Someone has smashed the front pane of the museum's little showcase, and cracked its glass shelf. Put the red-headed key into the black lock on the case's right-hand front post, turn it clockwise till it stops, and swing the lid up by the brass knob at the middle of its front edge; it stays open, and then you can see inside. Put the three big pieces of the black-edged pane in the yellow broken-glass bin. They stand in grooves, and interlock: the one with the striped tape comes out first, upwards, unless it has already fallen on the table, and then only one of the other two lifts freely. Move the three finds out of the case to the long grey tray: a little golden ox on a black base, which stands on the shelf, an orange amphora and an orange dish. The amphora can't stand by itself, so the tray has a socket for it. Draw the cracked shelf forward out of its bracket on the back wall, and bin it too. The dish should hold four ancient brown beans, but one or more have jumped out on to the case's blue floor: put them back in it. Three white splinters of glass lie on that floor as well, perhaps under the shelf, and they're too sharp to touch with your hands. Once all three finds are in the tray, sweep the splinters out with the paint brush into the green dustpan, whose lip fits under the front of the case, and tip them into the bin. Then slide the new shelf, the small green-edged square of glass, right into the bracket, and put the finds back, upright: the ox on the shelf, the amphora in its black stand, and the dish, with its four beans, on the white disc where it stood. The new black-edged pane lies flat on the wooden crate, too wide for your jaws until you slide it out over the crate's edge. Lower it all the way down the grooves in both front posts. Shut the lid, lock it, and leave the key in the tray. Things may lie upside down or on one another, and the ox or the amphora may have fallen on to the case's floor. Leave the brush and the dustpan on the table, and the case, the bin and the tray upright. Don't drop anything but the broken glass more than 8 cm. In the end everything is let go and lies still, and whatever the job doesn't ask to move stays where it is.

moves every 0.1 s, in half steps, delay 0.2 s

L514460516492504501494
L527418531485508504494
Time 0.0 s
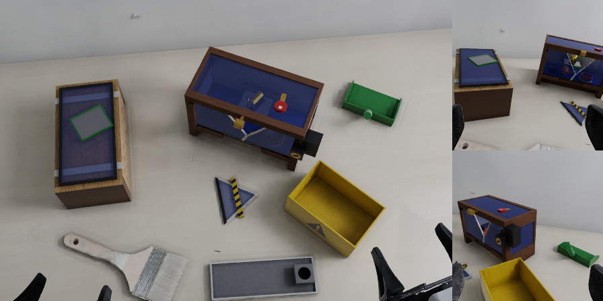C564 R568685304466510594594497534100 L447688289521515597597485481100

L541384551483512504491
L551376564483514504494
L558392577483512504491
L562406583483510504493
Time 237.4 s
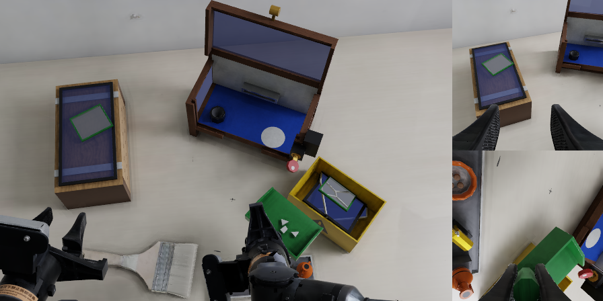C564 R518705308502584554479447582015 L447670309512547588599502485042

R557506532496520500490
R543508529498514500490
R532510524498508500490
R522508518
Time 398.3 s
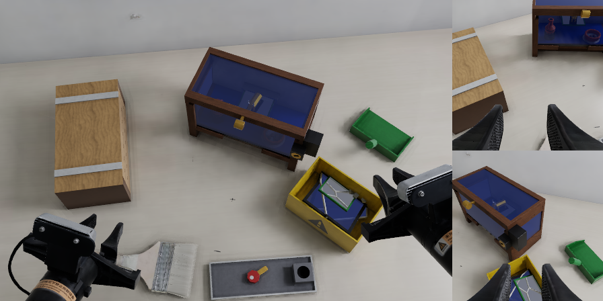C564 R559672322468548582593498538025 L456682310521551584596504473036

L469456491504488496500
L488482495
L494488497
L496486498
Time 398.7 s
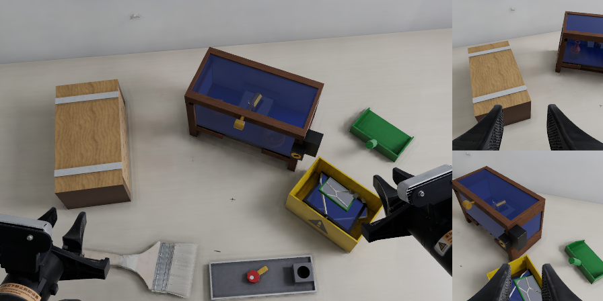C564 R559672322468548582593498538025 L447672309512547587599502485036

L496484498
L496486500
L498492500
L498496500
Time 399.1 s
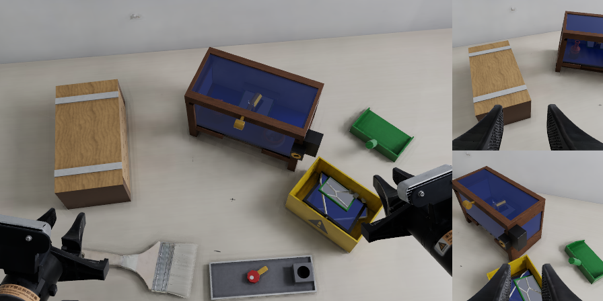C564 R559672322468548582593498538025 L447671309512547587599502485036

hold
hold
hold
hold
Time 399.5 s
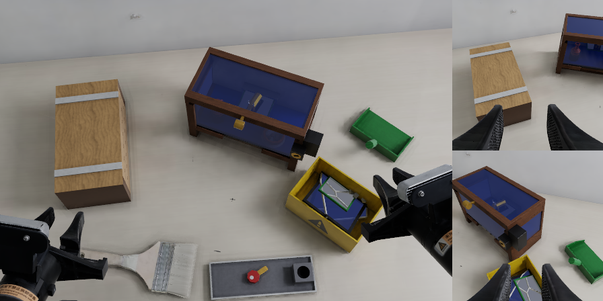C564 R559672322468548582593498538025 L447670309512547588599502486036

hold
hold
hold
hold
hold
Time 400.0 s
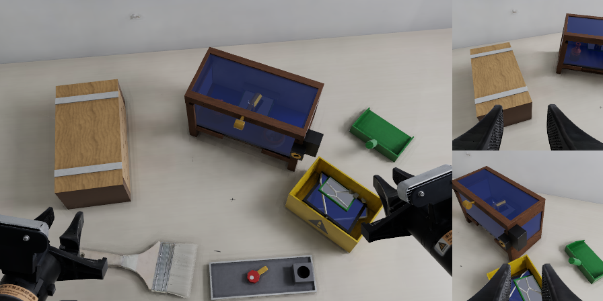C564 R559672322468548582593498538025 L447670309512547588599502486036

hold
hold
hold
hold
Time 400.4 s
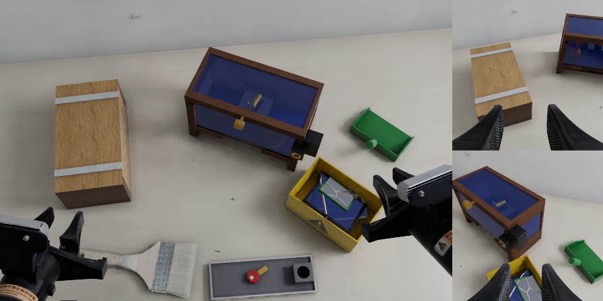C564 R559672322468548582593498538025 L447670309512547588599502486036

done
